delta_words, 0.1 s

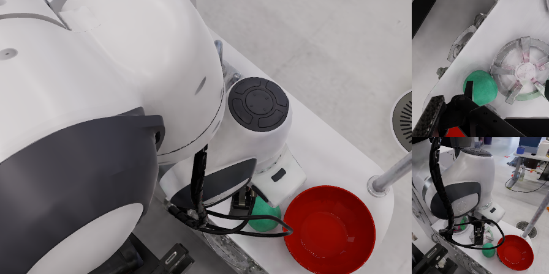R 57 910 244, -1 100 1, 7 -1 100, 82. Camera 1036, 0 94 33, 100 0 0

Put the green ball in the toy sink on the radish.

R right 26 down 4 near 17 tipnear 1 cw 2 close 1
